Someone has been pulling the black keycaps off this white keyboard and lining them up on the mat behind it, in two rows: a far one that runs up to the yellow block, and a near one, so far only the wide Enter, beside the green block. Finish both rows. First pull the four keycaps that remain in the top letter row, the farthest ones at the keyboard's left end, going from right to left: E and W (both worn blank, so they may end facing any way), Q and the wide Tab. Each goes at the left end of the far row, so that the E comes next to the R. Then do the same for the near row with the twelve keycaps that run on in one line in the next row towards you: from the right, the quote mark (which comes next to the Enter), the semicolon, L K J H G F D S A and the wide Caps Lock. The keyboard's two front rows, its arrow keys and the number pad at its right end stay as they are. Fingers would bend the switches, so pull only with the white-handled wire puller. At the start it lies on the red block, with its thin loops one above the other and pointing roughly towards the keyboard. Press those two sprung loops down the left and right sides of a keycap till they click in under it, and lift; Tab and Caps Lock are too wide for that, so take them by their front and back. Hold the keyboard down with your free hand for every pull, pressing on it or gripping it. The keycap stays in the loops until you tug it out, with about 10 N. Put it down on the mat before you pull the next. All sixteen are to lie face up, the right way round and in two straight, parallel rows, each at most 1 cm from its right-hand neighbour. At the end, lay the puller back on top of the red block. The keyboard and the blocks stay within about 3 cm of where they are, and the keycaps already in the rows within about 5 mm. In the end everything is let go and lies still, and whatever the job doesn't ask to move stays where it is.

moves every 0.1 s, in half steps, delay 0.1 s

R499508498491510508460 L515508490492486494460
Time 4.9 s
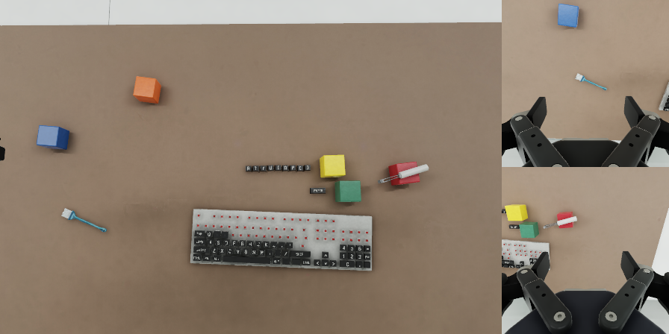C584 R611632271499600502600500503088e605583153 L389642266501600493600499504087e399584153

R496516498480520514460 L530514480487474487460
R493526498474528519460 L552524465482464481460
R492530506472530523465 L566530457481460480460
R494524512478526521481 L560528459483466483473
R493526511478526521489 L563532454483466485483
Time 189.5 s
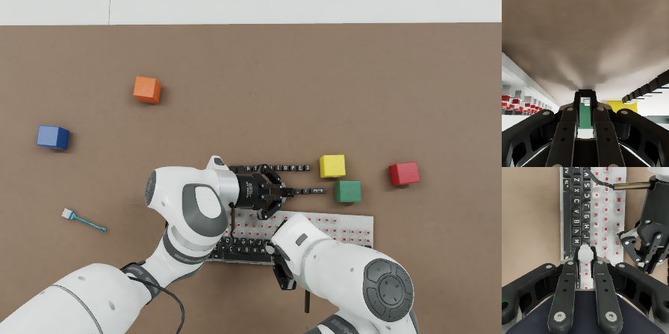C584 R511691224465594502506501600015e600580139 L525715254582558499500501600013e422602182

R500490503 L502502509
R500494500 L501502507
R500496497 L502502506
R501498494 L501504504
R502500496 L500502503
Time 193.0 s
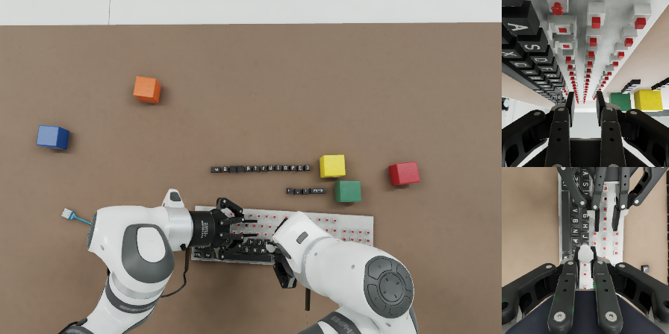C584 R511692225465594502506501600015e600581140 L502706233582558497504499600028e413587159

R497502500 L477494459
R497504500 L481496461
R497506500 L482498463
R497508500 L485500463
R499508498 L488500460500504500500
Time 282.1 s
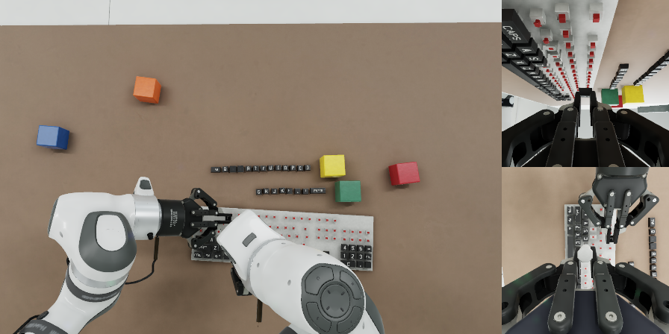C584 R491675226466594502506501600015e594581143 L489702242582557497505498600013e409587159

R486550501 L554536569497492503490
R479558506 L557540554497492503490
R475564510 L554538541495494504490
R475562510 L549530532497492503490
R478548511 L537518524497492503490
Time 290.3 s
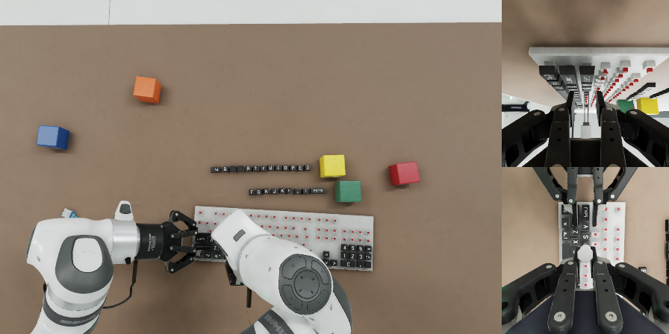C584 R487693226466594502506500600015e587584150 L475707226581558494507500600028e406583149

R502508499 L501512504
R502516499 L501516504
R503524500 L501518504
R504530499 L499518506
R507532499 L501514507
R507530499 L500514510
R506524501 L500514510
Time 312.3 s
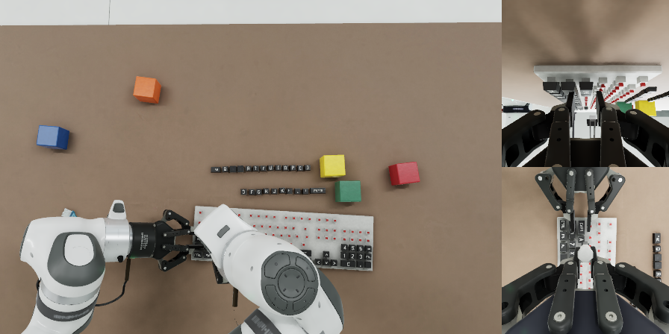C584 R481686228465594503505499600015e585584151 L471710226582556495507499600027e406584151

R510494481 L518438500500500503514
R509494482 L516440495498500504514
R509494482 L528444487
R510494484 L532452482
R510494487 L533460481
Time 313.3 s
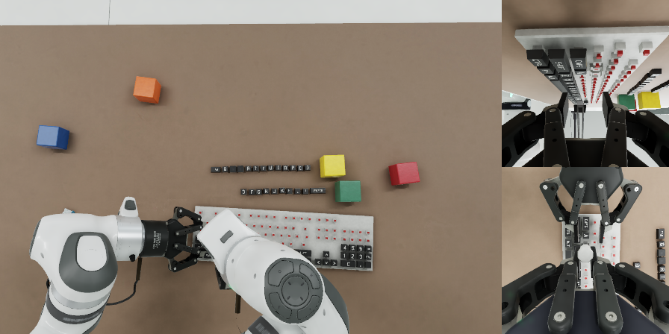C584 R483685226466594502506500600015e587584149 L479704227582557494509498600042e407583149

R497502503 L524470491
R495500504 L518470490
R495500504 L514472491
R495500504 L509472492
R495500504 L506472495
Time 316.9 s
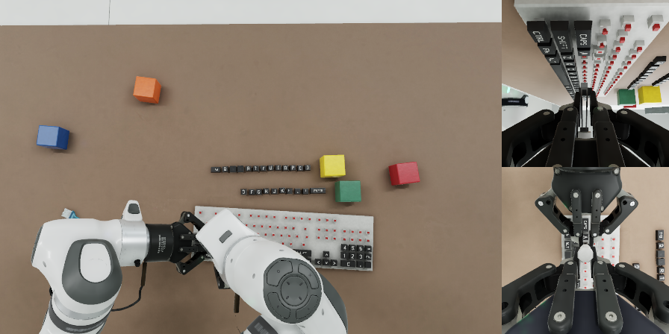C584 R482684226466594502506500600015e587584149 L483700226582557494508499600013e407583144

R502420499 L498532501
R502426499 L483536501
R506440495 L468534502
R514470491 L462518523498496501490
R518490490 L456504541498494501490
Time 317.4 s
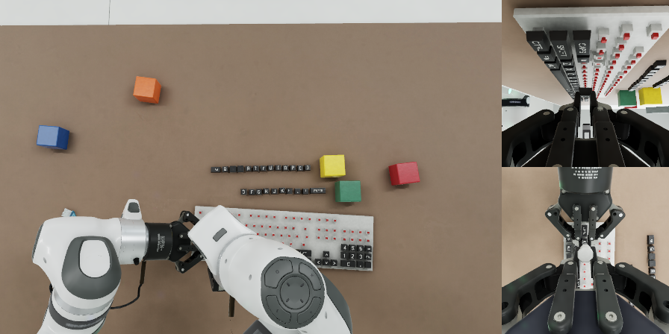C584 R480675227464593502506501600015e588583148 L480702227582557495507499600013e407583147

R518498490 L477498563498494501490
R518498490 L499500581
R518498493 L517506584
R515496493 L535520587493496501490
R513496494 L546532589491494502490
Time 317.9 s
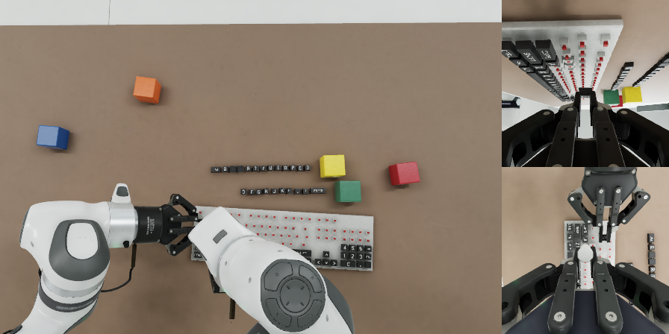C584 R481675227465594502506501600015e588583147 L478700239582557498506496600013e406585153

R510498497 L550538583493492504490
R500514500 L561552574493492504490
R490530503 L570560564493492504490
R484536505 L566554549494492502490
R474548509 L556548537494492502490
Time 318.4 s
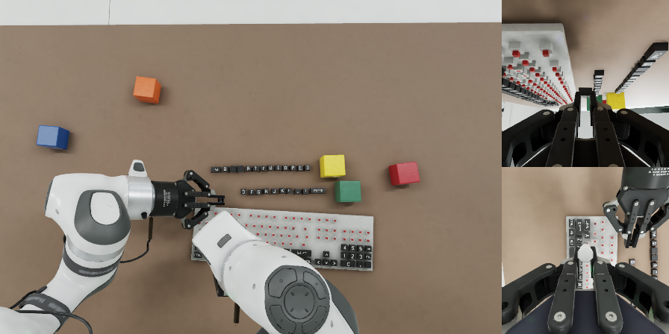C584 R483676225467594501506501600015e589583146 L484707250582557498504497600013e408589166

R466558512 L544540526496490501490
R463562515 L534532519496490501490
R461560516 L529524513497490500490
R466552515 L524516511497492500490
R469544515 L520510509497492500490
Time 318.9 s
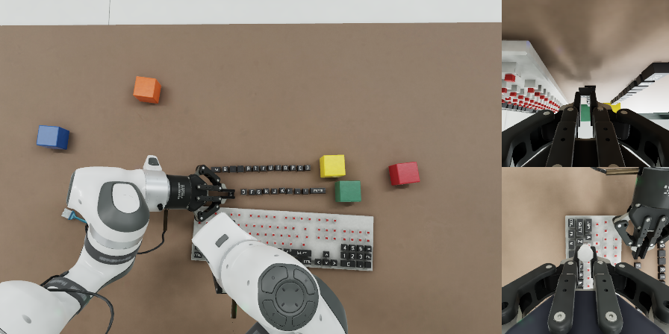C584 R481683225467594502506501600015e587584149 L489713253582557498503499600013e410593173

R473538514 L518508509500492500490
R475534513 L518506509500492500490
R476530512 L518506506500494500490
R476524512 L518506506
R476520512 L515508503
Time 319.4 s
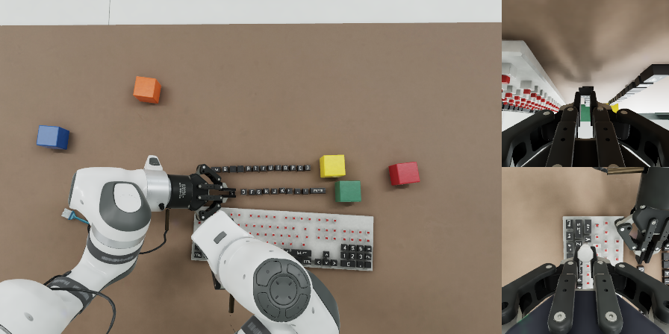C584 R480688225467594502507501600015e585584151 L490713254582557500501499600013e410593174

R476516512 L511512504
R478514511 L505516503
R478514511 L500512503
R479514509 L498508504
R484510508 L497504503
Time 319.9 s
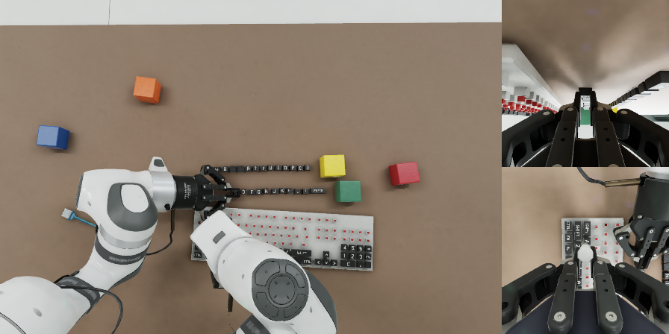C584 R479689226466594502507500600015e584585152 L492715254582557501499500600013e411594175

R488504507 L497504503
R491498505 L497504500
R495494504 L497504500
R500494500 L497504500
R503496497 L497504500
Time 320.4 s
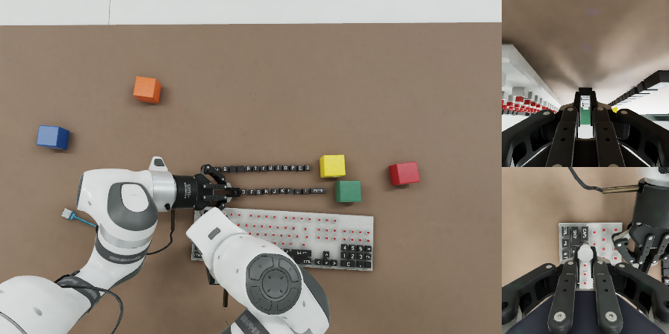C584 R477690227466594502507500600015e583586153 L492715254582557501499499600013e411594175

R505500496 L497504500
R505500496 L497504500
R505500496 L497504500
R505500496 L497504500
R505500496 L497504500
R505500496 L497504500
R503500497 L497504500
R503498497 L497504500
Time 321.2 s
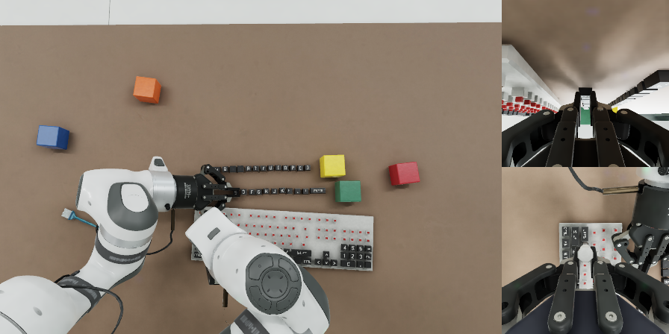C584 R477690227466594502506500600015e583586153 L492715254582557501500499600013e411595175

L497504500
L497504500
L497500500498500501515
L497498500498500501515
L497496500498500501515
L497490500500500500507
R502502499 L498474501
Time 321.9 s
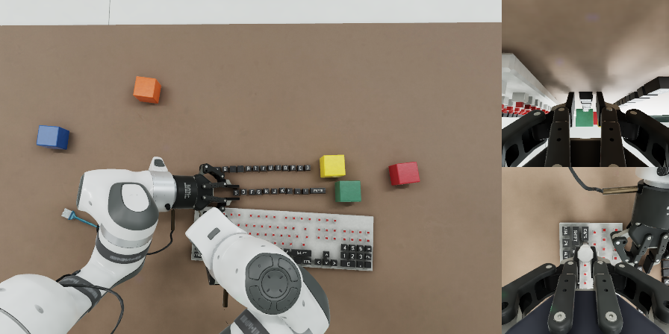C584 R477690227466594502506500600015e583586153 L491716254582557501499500600027e411595175

R502504499 L498462501
R502508499 L481442492
R502512499 L463422483500504500500
R502510499 L441416463
R500508500 L425416440497506500500
R498506501 L417424420496506501500
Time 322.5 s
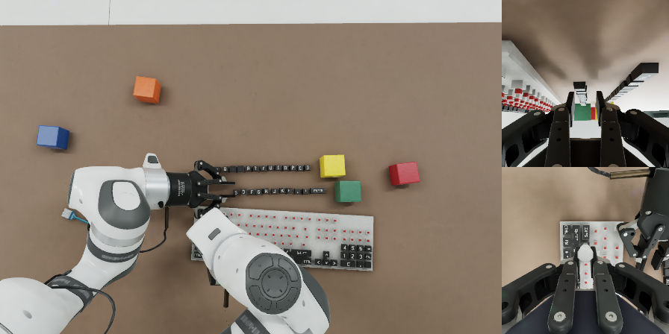C584 R478691226466594502506501600015e583586153 L487711255583556501500497600028e409592172

R497506503 L416438403495506504500
R497504503 L418450394495508504500
R497504503 L423458390498508504500
R497504503 L437468391498508504500
R497504503 L452476397500508503500
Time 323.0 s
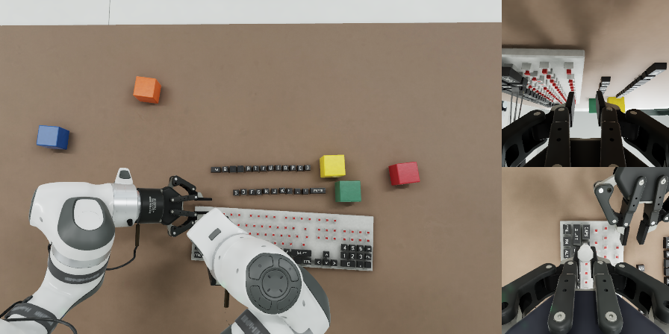C584 R478691226466594502506500600015e583586153 L473707243582557499502499600028e406587161

R497502503 L465480407500508503500
R496502501 L471480417498506501500
L476478429
L481474446
R497504500 L489474455500504500500
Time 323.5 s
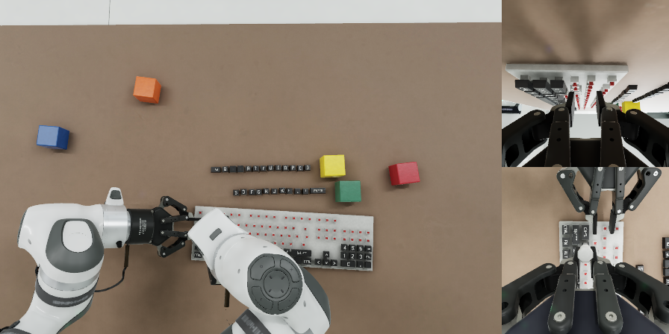C584 R478691227466594502507500600015e583586153 L470709234582558497504500600028e405585155

R497506500 L497474461
R497508500 L502476462
R497508500 L507478461502504499500
R497508500 L508482460
R497508500 L511484457502504499500
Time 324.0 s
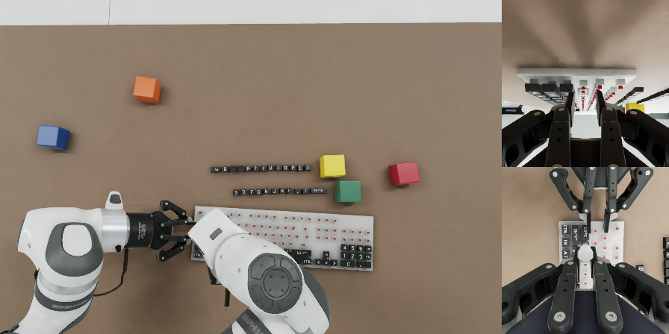C584 R478692227466594502507500600015e582586154 L469710232582558496505500600028e405585154

R497506500 L510484458
R497504500 L507484458
R497504500 L506484459
R497504500 L504484461
R497504500 L504484461
L504484461
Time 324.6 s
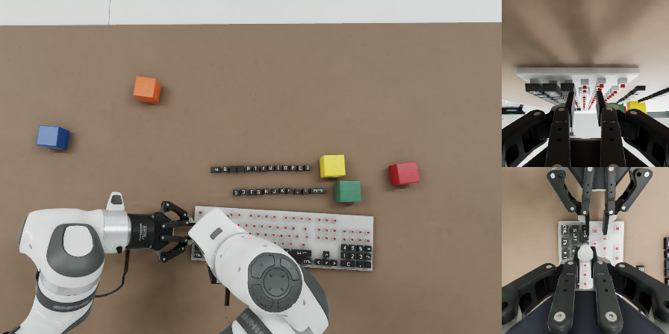C584 R478693227466594502507500600015e582586154 L470710231582557496506499600028e405584154

L503484466
L499484477
L498484488
L501484494
L500484500
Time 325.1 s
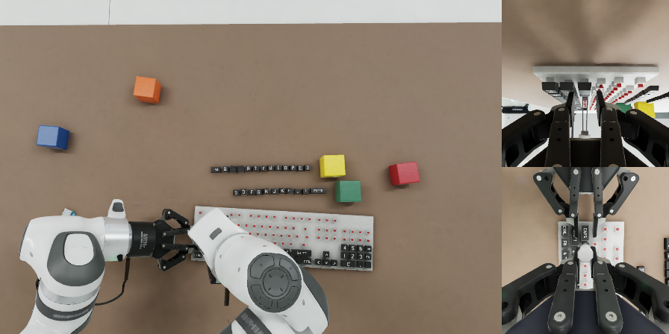C584 R478693227466594502507500600015e582586154 L471710226582557494507500600028e405584151

L500484503
L499488506
L501492504
L500496503
hold
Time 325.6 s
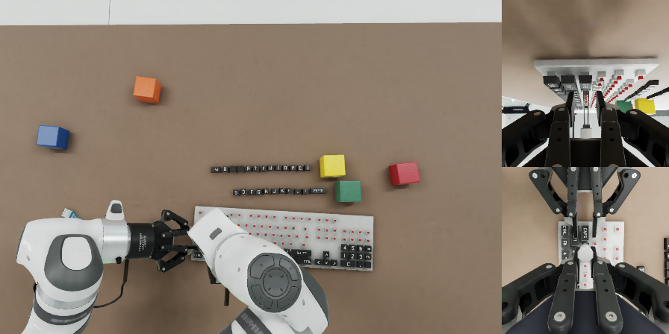C584 R478693227466594502507500600015e582586154 L471708226582557495507498600028e405583149

hold
hold
R500508500 L500506500
R502516499 L500512500
R503524500 L500514500
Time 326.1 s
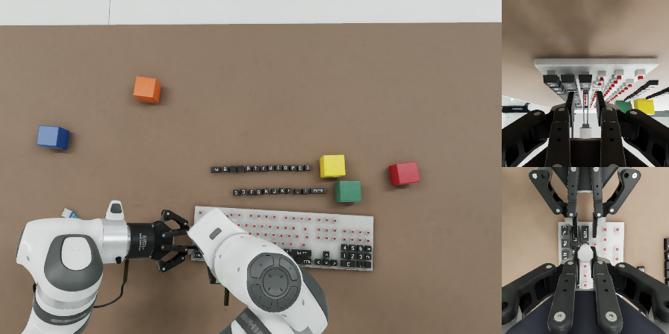C584 R477693227466594502506500600015e582586154 L471708226582557495507499600028e405583149

R504530499 L501516502
R504532499 L500516503
R506524501 L501518504
R504510499 L502520506
R506508498 L502522506
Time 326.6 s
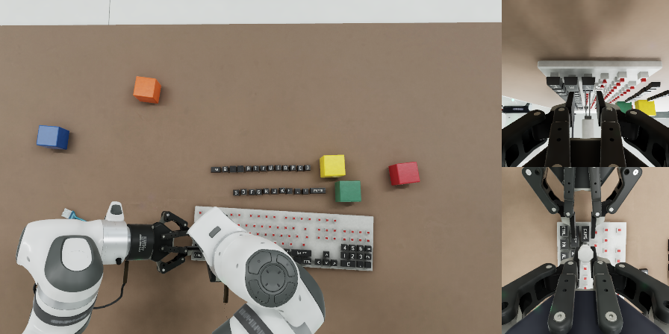C584 R477696227466594502506501600015e581587156 L470708226582558495507499600028e405583149

R507508499 L501524507
R507502499 L502524509
R506498501 L502524509
R506498501 L503522510
R506498501 L503522510
R506498501 L502522512
R506498501 L502522512
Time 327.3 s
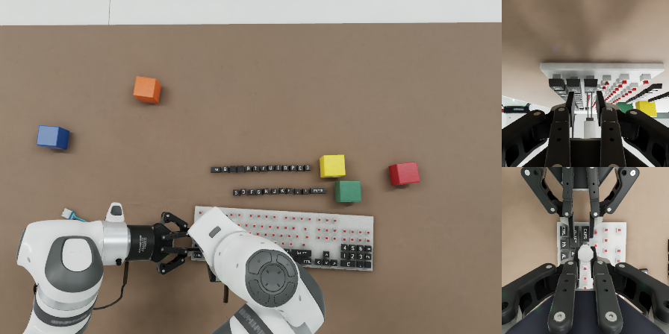C584 R477696227466594502506501600015e581587156 L470709225582558495506500600028e405583149

R506498501 L503520510
R506498501 L503514510
R506498501 L502514509
R506498501 L502514509
R506498501 L501514507
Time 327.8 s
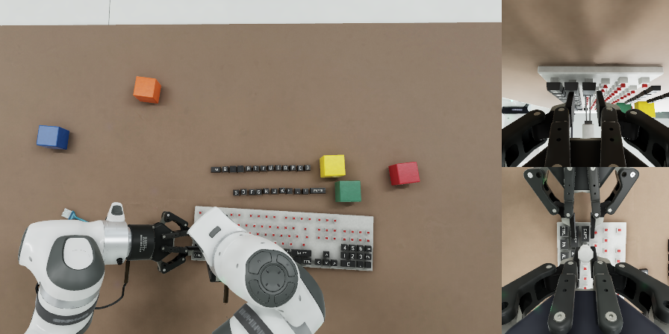C584 R477696227466594502506501600015e581587156 L471710226582557495506499600028e405583150

R506498501 L499514506
R506498501 L498514504
R504498499 L497514503
R503498500 L498514501
R503496500 L498514501
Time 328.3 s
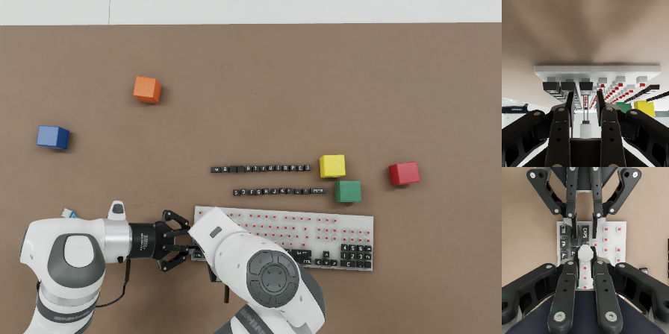C584 R477696227466594502506500600015e581587155 L471710226582557495506499600028e406584151

L498514501
L498514501
L498514501
L498514501
L497514500
L497514500
L497514500
L497514500
R500476500 L497514500
R500454500 L497514500
R499440498 L497514500
R496432498 L497514500
R493434498 L497514500
R492444496 L497514500
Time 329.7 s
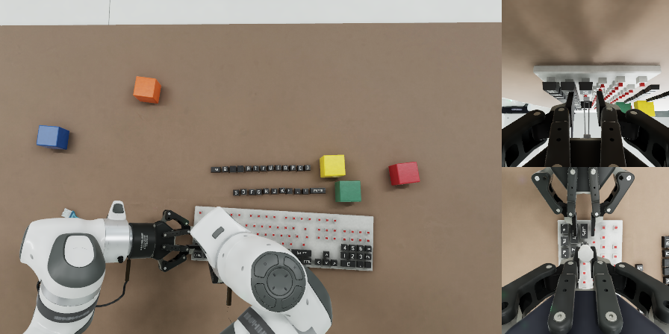C584 R479691227465594502506500600015e583586153 L471710226582557495506499600028e406584151

R490466498 L496492501
R489480499 L496470501
R490490500 L491452502498502501514
R490492500 L484436503498502501514
R488492502 L485438497497502503513
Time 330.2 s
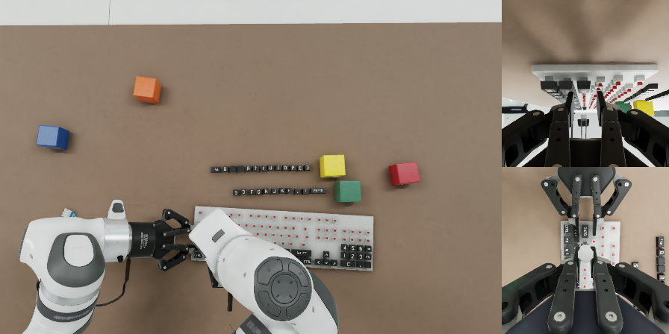C584 R479686227465594502506500600015e585585151 L471709227582557496507498600035e405584151

R488492502 L501438492
R488492502 L516444485
R488496502 L523448481
R491500502 L526452479
R494504502 L523456481
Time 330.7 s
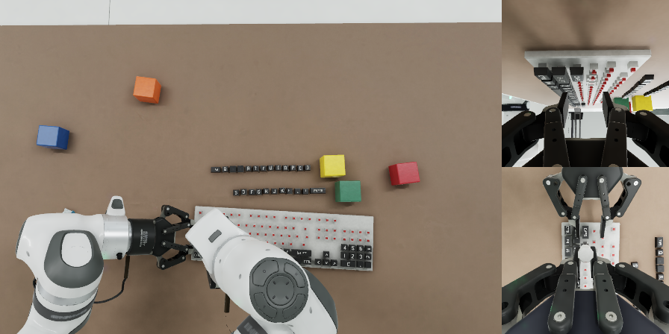C584 R478684226466594502506500600015e585585151 L473706228582557494508499600042e406583149

R496506501 L520458486
R496506501 L518460488
R496506501 L518462490
R496504501 L519464492
L515464493
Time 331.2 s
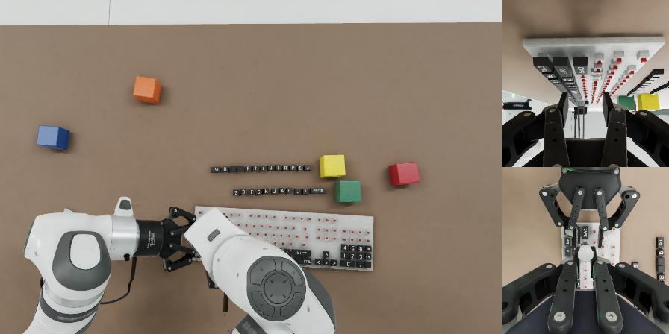C584 R478685227466594502507500600015e584585152 L477705227582557493509499600042e406583149

L509464495
L503464495498494501500
L502464496498494501500
L502464496498494501500
L502464493
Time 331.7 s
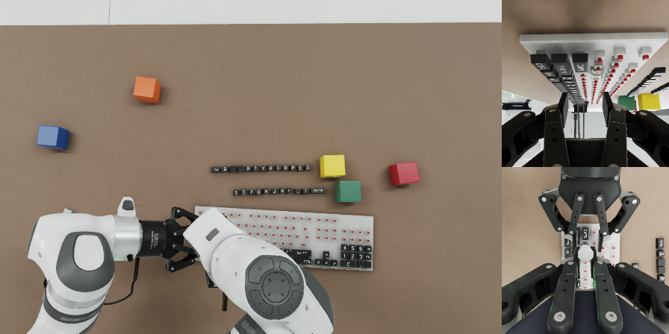C584 R477685227466594502506501600015e584585152 L477705227582557493509499600042e406583148

L501466494
L498472494
L495482494
L492492491
L494500492
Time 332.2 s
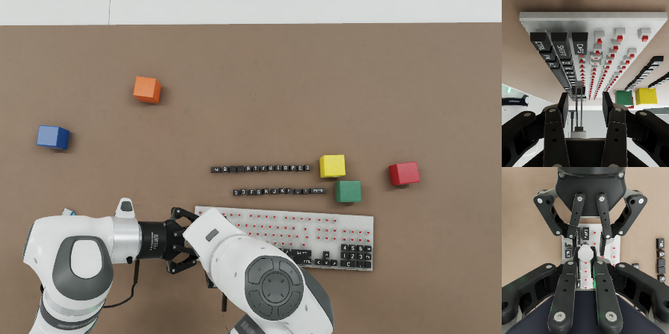C584 R477685227466594502506501600015e584585152 L478700227582558495507500600042e406582144

L495504497
L497504500
L498504504
L498502504
hold
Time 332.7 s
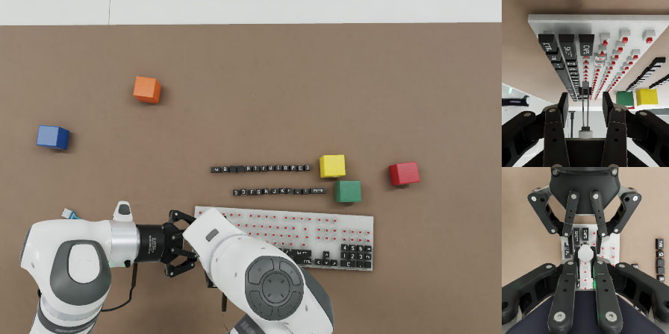C584 R477685227466594502506500600015e584585152 L477700226581558495506500600042e406582143

hold
hold
hold
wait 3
L503502503499502498460
L503502503499502498460
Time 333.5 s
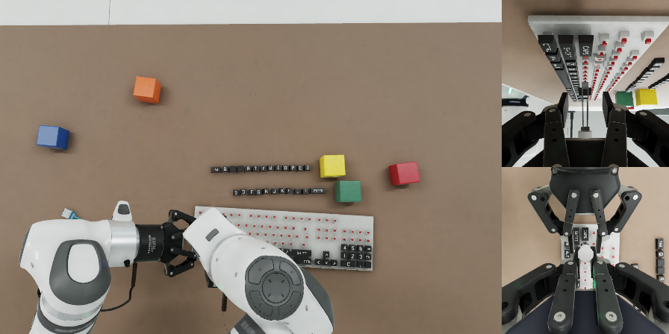C584 R477685227466594502506500600015e584585152 L477700226581558495506500600041e406582143

L503502503500502500460
L503502503500502500475
L503502503500502500487
L503502503500502500487
L503502503500502500487
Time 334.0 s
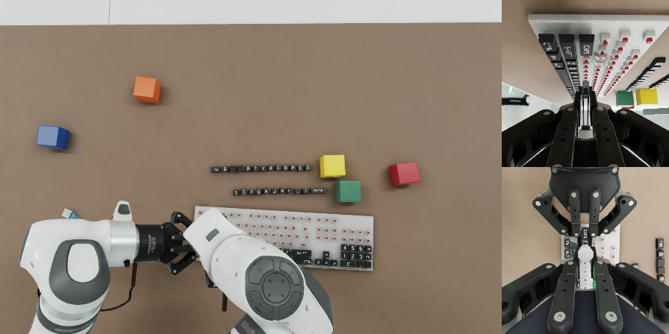C584 R477685227466594502507500600015e584585152 L478700226582558495506500600012e406582143

hold
hold
hold
hold
hold
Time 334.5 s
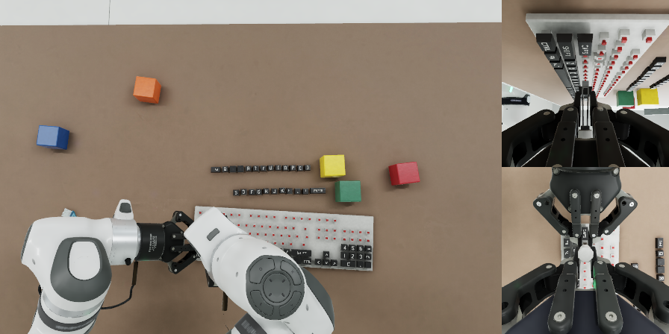C584 R477685227466594502507500600015e584585152 L478700226582557494507500600012e406582144

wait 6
R502476499 L498508501
R502456499 L498514501
R502436499 L497522500
R500418500 L497530500
R496422501 L480534501
R493430501 L463538502
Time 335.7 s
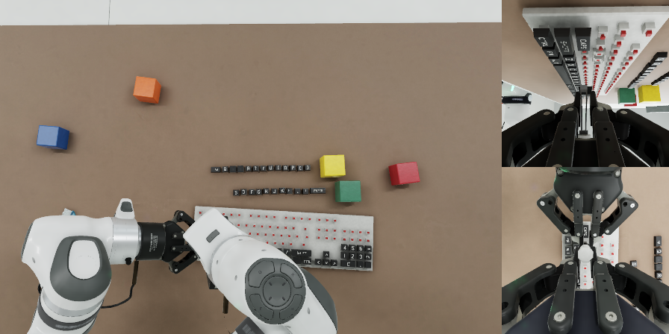C584 R478681227467594502506500600015e585584151 L478700226582557493509499600012e406582144

R499462498 L457520520500494500490
R500492500 L453500538500494500490
R500506503 L475492561
R498510504 L499490578499496498490
R497508505 L518494579
